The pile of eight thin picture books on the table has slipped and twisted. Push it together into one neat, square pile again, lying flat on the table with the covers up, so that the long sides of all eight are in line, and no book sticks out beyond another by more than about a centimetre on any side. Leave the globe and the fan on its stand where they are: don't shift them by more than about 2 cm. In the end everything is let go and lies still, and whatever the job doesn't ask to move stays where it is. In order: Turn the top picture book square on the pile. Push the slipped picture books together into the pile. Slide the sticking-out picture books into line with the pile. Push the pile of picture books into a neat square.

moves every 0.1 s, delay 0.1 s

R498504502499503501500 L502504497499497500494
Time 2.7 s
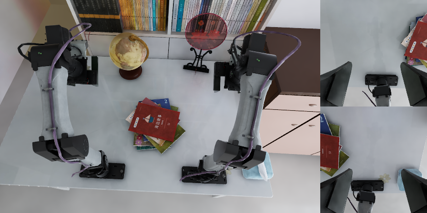C561 R567653353503590544600499495087 L429653359500588547600501498087

R495508504498507501500 L504508494498495500494
R489519508496516502500 L510518487496487500490
R484527512494524502500 L515523481495481500493
R481537516492534503500 L519529472494473500490
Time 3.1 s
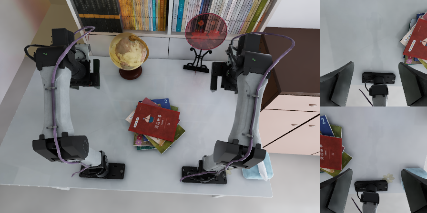C561 R564657354503591542599501490087 L432659357499591541600500502078

R479542521491542503500 L519533469494466500493
R477549524490551504500 L521541465492459499490
R474552526490556504500 L523546464491454498493
R472555526490560506500 L525550463491451496489
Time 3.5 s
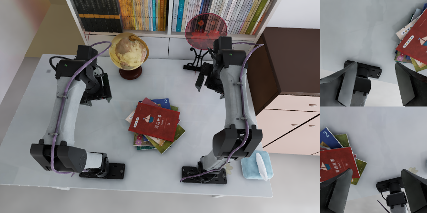C561 R554671360511596527590502456087 L441672347490596527596502528066

R470557526491562507500 L526551462492448495493
R469557524493563509500 L527551462494448494500
R468556523494562510500 L529549462495448493500
R468552522496559511500 L528546466496451491500
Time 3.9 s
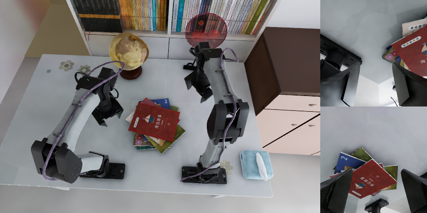C561 R544689369514599509553500415087 L450691334486599509575505566057

R466549522497555513500 L529544468496453489500
R467544519498549513500 L528538473497458489500
R469539517498543512500 L527532477498463489500
R476529512499533510500 L522522484499470491500
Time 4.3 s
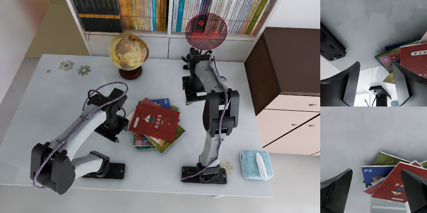C561 R535705376507600502505502400087 L458706323492600499544504590057

R481521508498525508500 L516515489500477492500
R488513502498516505500 L510506493500484495500
R492508498496510504500 L505502495499490497500
R494507493495506503500 L502500495498494499500
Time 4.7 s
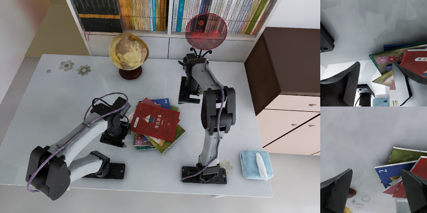C561 R531710380501600505482505402087 L463711321499600500525501597057

R495507491494503502500 L499500493498497499500
R496507490494502502500 L498500492497498500500
R496507490494502501500 L498500492497499500500
R497506490494501501500 L498500492497499501500
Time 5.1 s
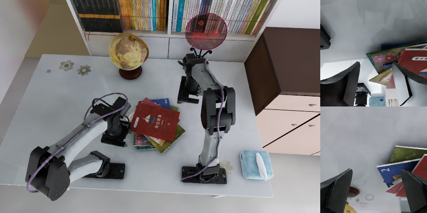C561 R530710381500600505479504402087 L464711321500600501521499598057

R498504490495500501500 L497500492
R499502491496500500500 L497501492
R500501492497500500500 L496501493
R501500495 L497501495
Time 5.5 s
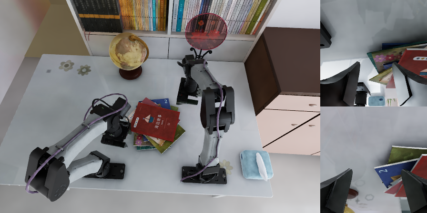C561 R529711379499600501478501402087 L464711320500600500520500598057

R501499497 L498500497
hold
hold
hold
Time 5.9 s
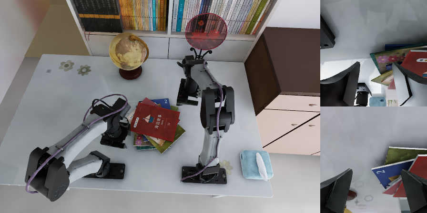C561 R529712378499600499478499402087 L463711319499600498520502598057

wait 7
R500503501 L500506501
R500508501 L500513501
R499516501 L500525502
R499523502 L501533506
R498523505 L503534511503500498500
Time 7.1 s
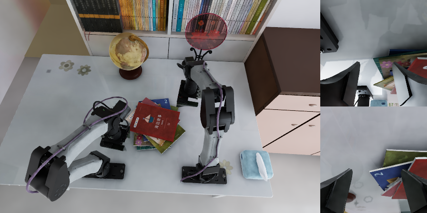C561 R530714377499600498478498402087 L462716317497600495520506598057

R497523507 L505531515505501497500
R496518504503500500500 L508521522506500496500
R494515499 L510514526506500496500
R494510492 L510508531505500497506
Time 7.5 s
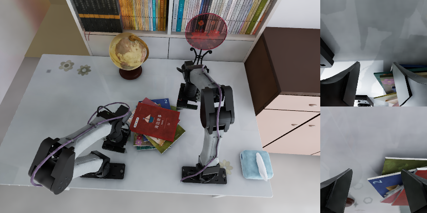C561 R530719375500600497478497402087 L462725317497600494521507598057

R495505489503500500500 L509505532505500497506
R500499485505501500500 L509500536505500497509
R504492484507501501500 L509496540507501496505
R507488481508501501500 L509496541507501496509
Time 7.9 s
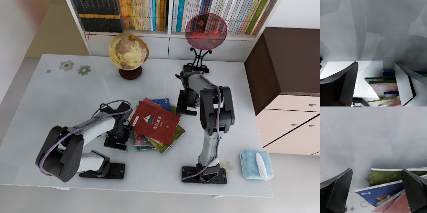C561 R529724368500600493479494402087 L462727322497600492520509598066

R508490480507501501500 L508497541507501497506
R505493479506500501500 L508497543506501497509
R503494480506500501500 L508496544507501497505
R499494481506499501500 L508497545507502497508
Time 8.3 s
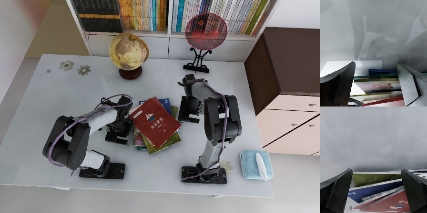C561 R531723358500600494479495402087 L463727330497600492520508598075

R495493481506498501500 L508497544506502497506
R492494482506498501500 L509498543506502497509
R488494481506497501500 L510497544506502496506
R486495483506499501500 L513497542506503496500
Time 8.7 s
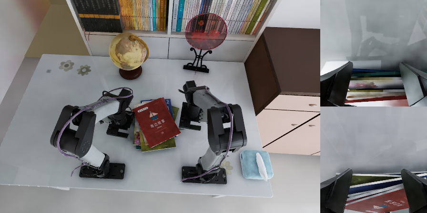C561 R531722348500600495481495402087 L464727339497600492521508597085

R485495486506500502500 L514498540506503496500
R481495489506499503500 L521498536505504494500
R477495491506497504500 L527498534504504493500
R472494492506494505500 L533498532503504492500
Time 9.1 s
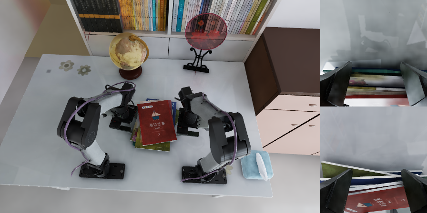C561 R527722341500600496485496401087 L467727347498600493523507597086

R470493493506492505500 L538497530503503490500
R472493495506492506500 L539496524503503489500
R474493497505492507500 L539496521503502489500
R481494500505495507500 L534496517502501489500
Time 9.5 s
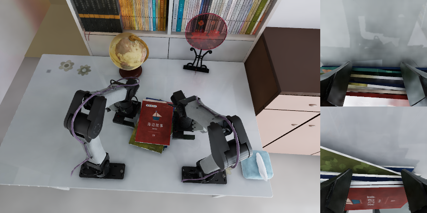C561 R521722336501600497492497400087 L470727353497600493526507596086

R483494502505496507500 L532496515502501488500
R492494503505499506500 L519497514504499491500
R502494504504502504500 L506497514505498493500
R512494505504506502500 L497497513506497496500
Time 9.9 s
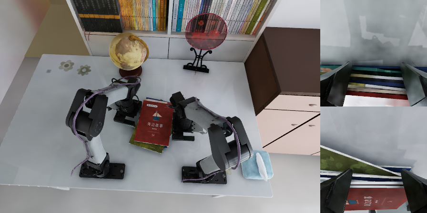C561 R521722335501600497493497400087 L471727354497600492526508596086

R521495507504509500500 L489498511506495498500
R524495508503509498500 L490498507508495506500
R524495508502508497500 L492498503509496514500
R523494509501504494500 L494498504509497515500
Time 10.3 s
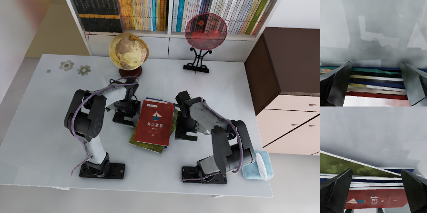C561 R526721337499600498484498401087 L469727354496600494524507597086

R523493510500502492500 L495500503508497513500
R523492513501500490500 L492502504505496509500
R523492515501500489500 L493505503504496506500
R521495513500500489500 L493507503503496504500
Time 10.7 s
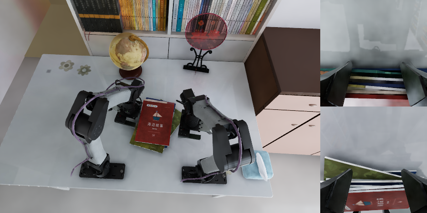C561 R531720338503600497480498402087 L470727354486599499524504597086

R518496510500499490500 L493509503503497504500
R514496508500499492500 L493509503503497503500
R511496507501499494500 L493508503502497503500
R510496507501499495500 L493508503502497504500
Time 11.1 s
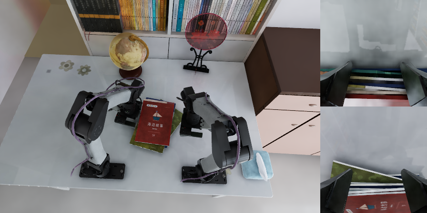C561 R533719340508600496480498402087 L470727354486599500523504597086

R509496507502500496500 L493508503502497504500
R509496507502500496500 L493508503502497504500
R507497506501500497500 L493508503502497504500
R504498503 L493508503502497504500
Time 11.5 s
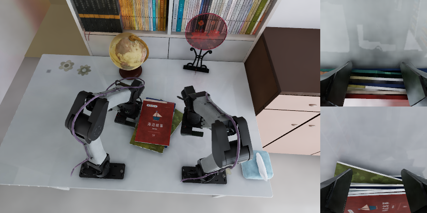C561 R535719341511599497480499402087 L470727354486599500523503597086

R502499501 L493508503502497504500
L493508503502497504500
L493508503502497504500
L493508503502497504500
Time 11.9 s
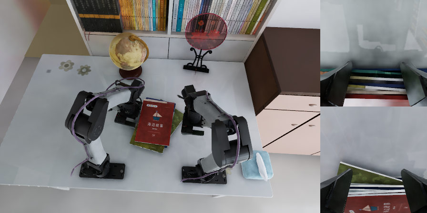C561 R536718342512599497480499402087 L470727354486599500523503597086

L493508503502497504500
L494508503502497504500
R500504495501501500500 L495506503502497502500
R500507490501503500500 L497503503501496501500
R500513487 L499501504501496499500
R499517486 L501499504501496498500
R497517493503501501500 L503500505500496497500
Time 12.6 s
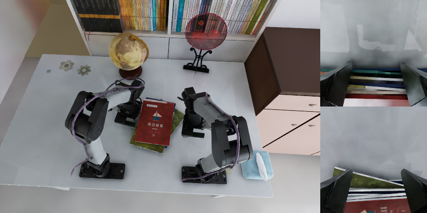C561 R536721338513599493479496402087 L470728354486599500523503597086

R495516499505501501500 L504500505500496496500
R489512507506500503500 L505501506500496496500
R484509511506499504500 L505501507500496495500
R479507515505498506500 L506501507500496495500
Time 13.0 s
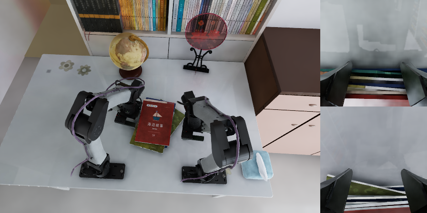C561 R536724337513599495480497402087 L470728354486599500523503597086

R475506516504498508500 L508502507500497494500
R471503520504498510500 L512502506499498493500
R468499525505498512500 L515503505499498491500
R465498526506498513500 L519503504499499489500
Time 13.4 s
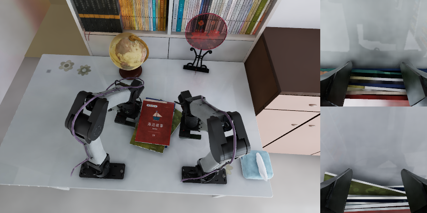C561 R533726340512599495483497402087 L470728354488599499522504597086

R461497526506497515500 L522503504499500488500
R457496527507497517500 L526504504498501486500
R452495530508496519500 L529504503498502485500
R448493531508496521500 L532503503498503483500
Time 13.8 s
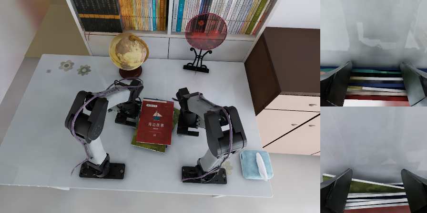C561 R530727343510599494483496402087 L471728354490599498519504598086

R445492532509495522500 L534503502498504482500
R443490532510495524500 L537502500497504481500
R440487531511494525500 L540502500497505479500
R438484529511494527500 L544500499496506477500
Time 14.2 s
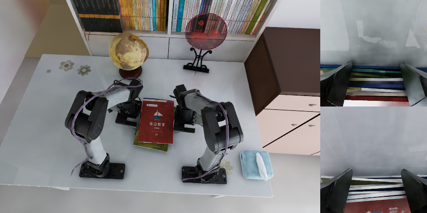C561 R525726348505600495483496401087 L471728354493600497518504598086

R433481529512493530500 L549498498496507475500
R429477528513492532500 L553496496496508473500
R423474529514492536500 L558494495495508471500
R424474529514492535500 L558494495495508471500
